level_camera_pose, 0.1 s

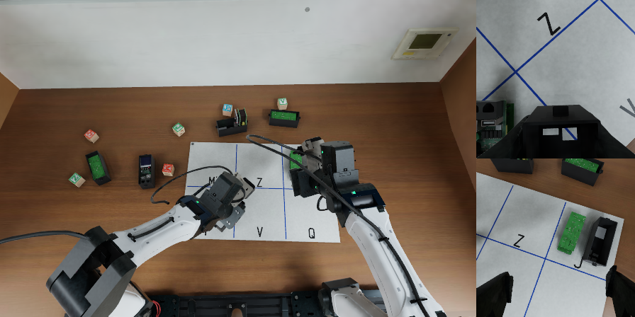R 182 718 327, -19 79 59, 95 0 30, 79. L -3 838 270, 34 86 37, 73 0 -68, 40. Camera 899, 0 89 45, 100 0 0
R546680332481579559595500530079 L499710318534586537573500432040

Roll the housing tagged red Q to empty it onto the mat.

R545677332480577561595500531080 L499710317534587537574500432026
